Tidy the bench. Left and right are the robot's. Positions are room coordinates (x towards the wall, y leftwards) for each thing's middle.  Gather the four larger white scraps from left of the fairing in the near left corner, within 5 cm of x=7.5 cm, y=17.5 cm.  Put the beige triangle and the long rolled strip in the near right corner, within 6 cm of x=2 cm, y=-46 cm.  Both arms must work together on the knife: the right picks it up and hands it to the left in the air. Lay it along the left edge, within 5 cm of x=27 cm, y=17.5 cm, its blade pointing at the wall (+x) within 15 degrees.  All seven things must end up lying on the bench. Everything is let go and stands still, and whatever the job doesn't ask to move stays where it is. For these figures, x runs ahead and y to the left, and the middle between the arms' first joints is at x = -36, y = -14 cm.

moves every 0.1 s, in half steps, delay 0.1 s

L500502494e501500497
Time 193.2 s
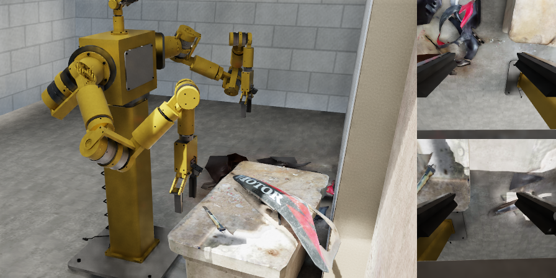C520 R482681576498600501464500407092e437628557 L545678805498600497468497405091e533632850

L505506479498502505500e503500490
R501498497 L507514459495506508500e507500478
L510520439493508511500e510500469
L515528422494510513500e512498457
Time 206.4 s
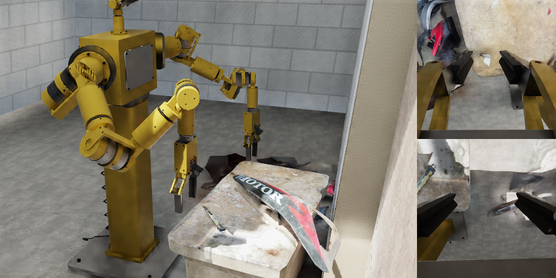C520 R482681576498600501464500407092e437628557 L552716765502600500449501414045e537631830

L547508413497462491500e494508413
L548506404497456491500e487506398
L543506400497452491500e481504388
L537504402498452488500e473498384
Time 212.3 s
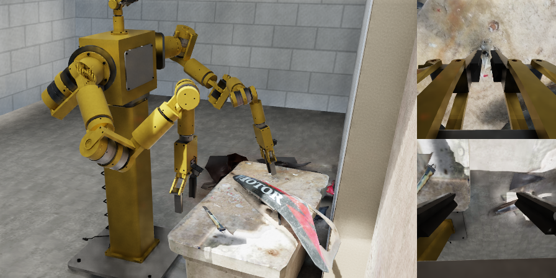C520 R482681576498600501464500407092e437628557 L570716724526596509535500406015e522627777

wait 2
Le503500503
L501498502500504500500e509502512
L504496505497506499500e515508524
L503496509497506497500e522512537
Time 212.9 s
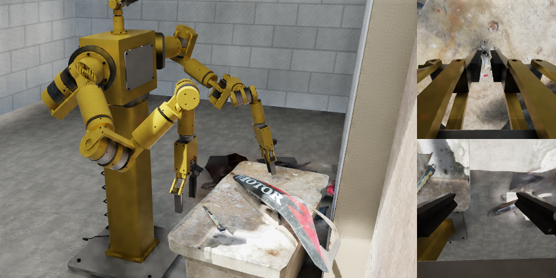C520 R482681576498600501464500407092e437628557 L570715724526596508533499406015e523627779

L498496518498510494500e525512546
L494498524498512494500e528512554
L488502532499514496500e529512562
L479504542499514498500e528512566
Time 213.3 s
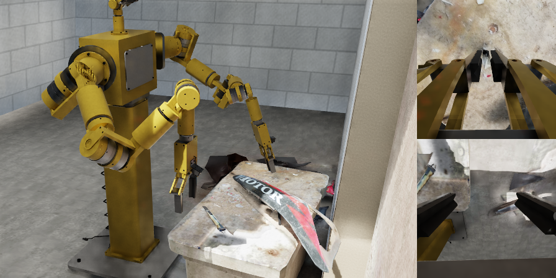C520 R482681576498600501464500407092e437628557 L569714726530595504526495404015e527629788

L469506549500516500500e528510571
L462508558502518499500e526508573
L453512566503516501500e523506575
L447514570503516503500e518506572
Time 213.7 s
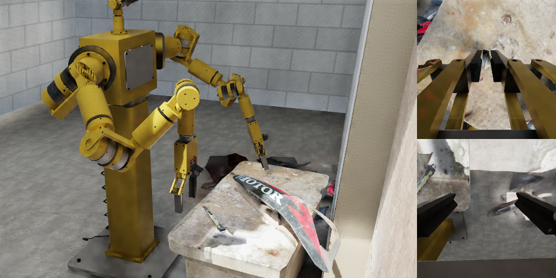C520 R482681576498600501464500407092e437628557 L562714735531595500515495401015e533631802

L444512573505516502500e514504569
L443512572506516504500e512502564
L445510566504514505500e510500556
L453508559504510505500e507500549
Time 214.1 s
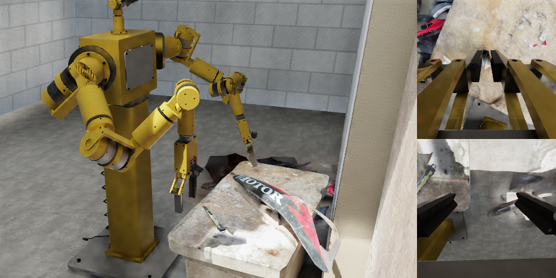C520 R482681576498600501464500407092e437628557 L551716748529596498504497400015e536632814

L464508547503508503500e504498535
L477506530e503498520
L489504517e501500508
L495502508
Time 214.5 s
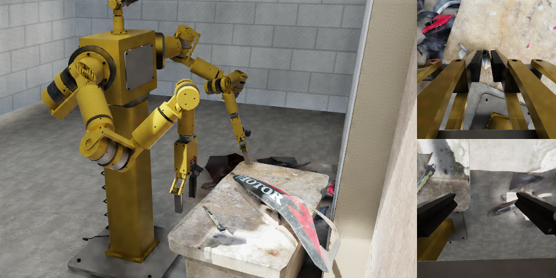C520 R482681576498600501464500407092e437628557 L545717756528596499500498400015e536632821

L495502504
L495502504
L495502504
L494502502
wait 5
L500504500
L502508499
L503510501
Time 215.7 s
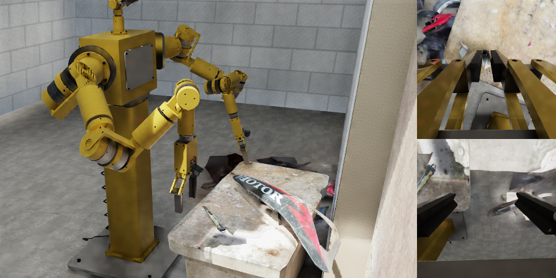C520 R482681576498600501464500407092e437628557 L544717756527596499500499400015e536632821

L503508501
L500506500
L500506500e492514495
L500506500e490516495
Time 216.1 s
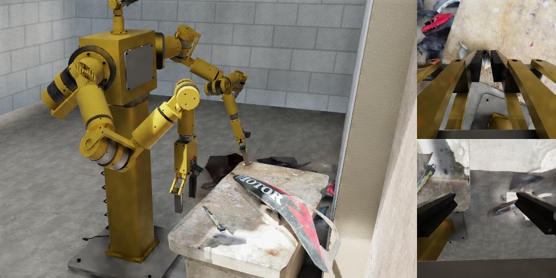C520 R482681576498600501464500407092e437628557 L545719757527596499500499400015e536633822

L498508501
L500506500
L500504500
L500506500
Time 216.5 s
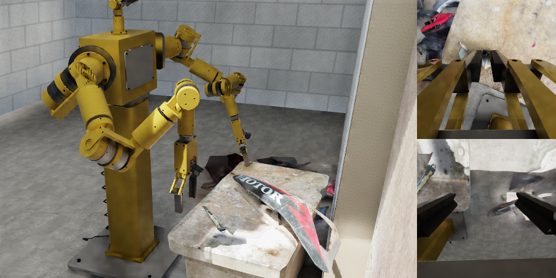C520 R482681576498600501464500407092e437628557 L545720757527596499500499400015e535635822

L500506500e492512495
L500506500502500499500e491514493
L497506499
L499506498
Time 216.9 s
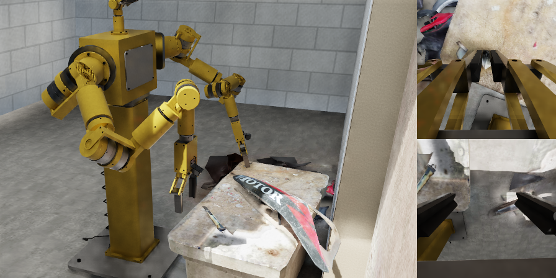C520 R482681576498600501464500407092e437628557 L545721757528596499500499400015e534636822

L502504499
L500504500
hold
hold
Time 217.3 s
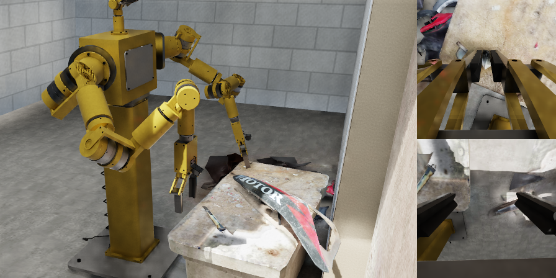C520 R482681576498600501464500407092e437628557 L546722757528596500501500400015e533637822

hold
hold
L500500500500500500532
L500498500500500500532
L500498500500498500523
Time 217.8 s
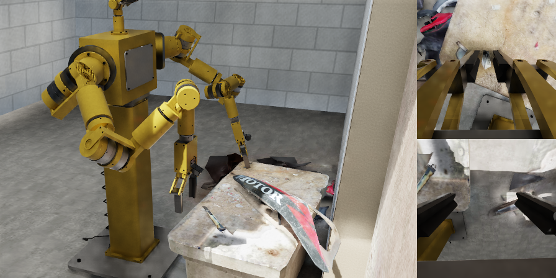C520 R482681576498600501464500407092e437628557 L546722757528596500501500400032e533637822

L500498500500500500506
L499486498
L498476501
L497470499
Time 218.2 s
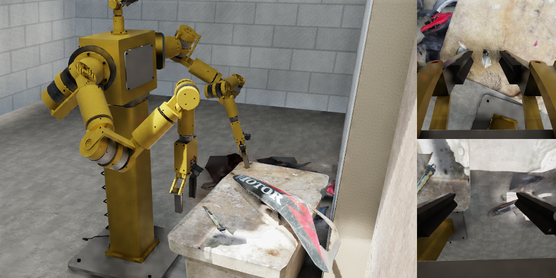C520 R482681576498600501464500407092e437628557 L545721757527596500500500400045e534637821

L497470497e497504491
L497472497e495506491
L495486498
L497496499
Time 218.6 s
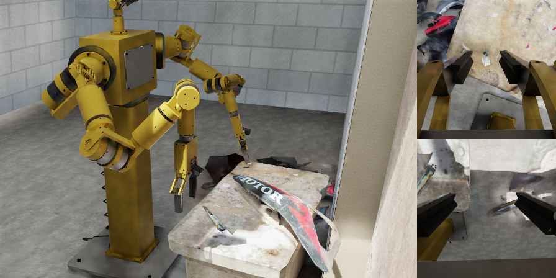C520 R482681576498600501464500407092e437628557 L545715756528596500500500400045e534636820

hold
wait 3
L504500494e500500494
L515502476500502500500e500500481
L525504453500506500500e497498467
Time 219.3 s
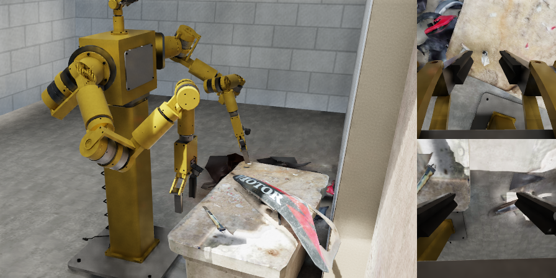C520 R482681576498600501464500407092e437628557 L545715756528596500500500400045e533636819

L534506430498510501500e496498453
L542506417498512501500e492496443
L546504409499514503500e489494434
L547502407498514501500e487490428
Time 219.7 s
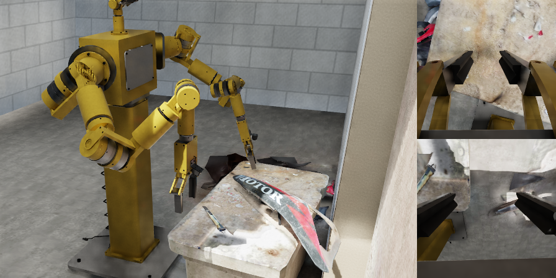C520 R482681576498600501464500407092e437628557 L553717741527596497491500400045e532636810

L545500412498514501500e485488429
L541500419500516500500e482488432
L536500430500512500500e481486437
L528500441500510500500e483488447
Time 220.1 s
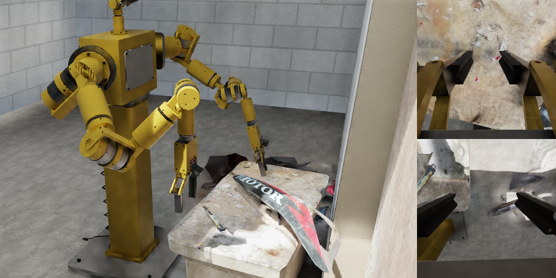C520 R482681576498600501464500407092e437628557 L563718724526596494480500402045e529634797

L519498457500508500500e486490462
L510498475500506500500e492494477
L503498490e497498492
hold
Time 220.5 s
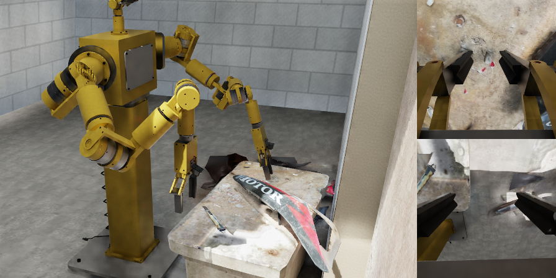C520 R482681576498600501464500407092e437628557 L566718717525596493474500403045e527632789

hold
hold
hold
L500504500500500500487
L502508499500500500487
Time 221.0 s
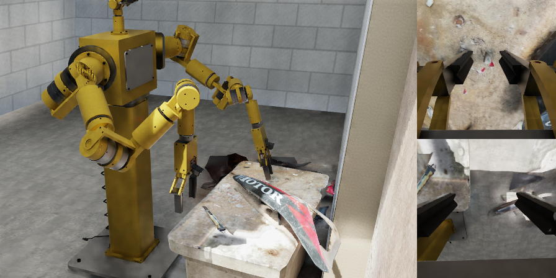C520 R482681576498600501464500407092e437628557 L566718717526596493474500403043e527632789

L500510500500500500491
L500510500
L500510500
L500508500
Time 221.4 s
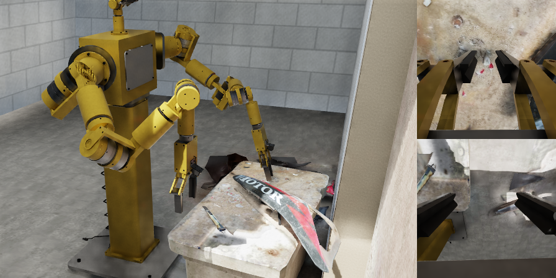C520 R482681576498600501464500407092e437628557 L567719716526596492474499403032e526632789

L498508501
L498506501
L500506500
L500506500
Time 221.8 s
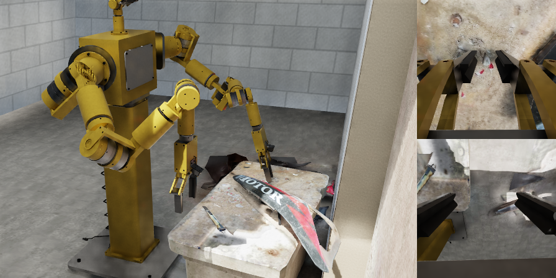C520 R482681576498600501464500407092e437628557 L567720716526596492474499403032e526633789

L498506501
L498506501
L500506500
L500506500
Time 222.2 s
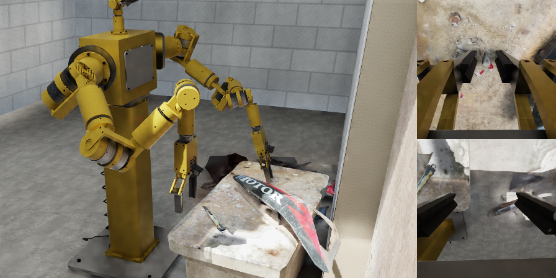C520 R482681576498600501464500407092e437628557 L567721716526596492474499403032e526633789

L500506500
L500506500
L500506500
L498504501
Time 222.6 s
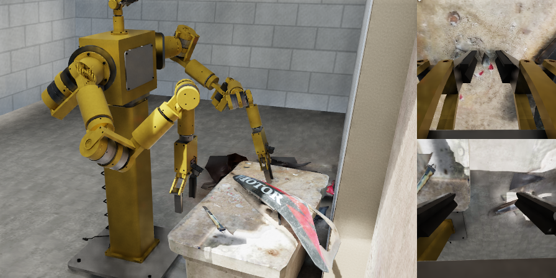C520 R482681576498600501464500407092e437628557 L567722716526596492474499403032e525633788

L499502503
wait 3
L500502500499500498495
L500502500499500498495
L498502501500500500492
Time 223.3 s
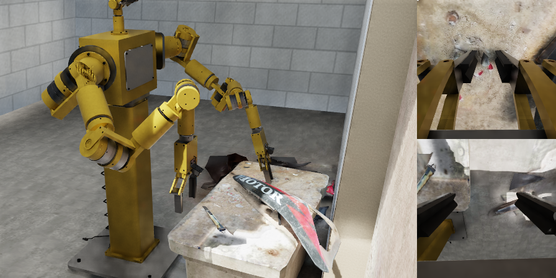C520 R482681576498600501464500407092e437628557 L567723716526596492474499404029e525634788

L500500500500498500492
L502498499500500500492
L500498500500500500492
L503500501499500498492
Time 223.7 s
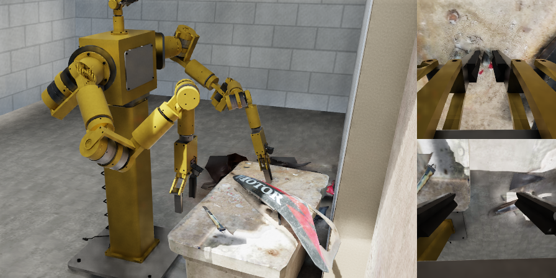C520 R482681576498600501464500407092e437628557 L566722716526596493474500403019e525634789

L500498500499500498492
L500500500500500500494
L500500500500500500494
L500500500500500500495
